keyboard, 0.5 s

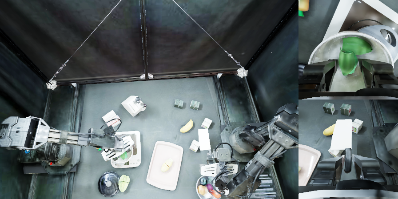R 266 895 124, -4 70 71, 100 2 4, 14. L -156 960 142, 2 100 0, 84 -1 54, 38. Camera 1009, -2 91 42, 100 2 0

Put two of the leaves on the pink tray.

R> x14 L> x4
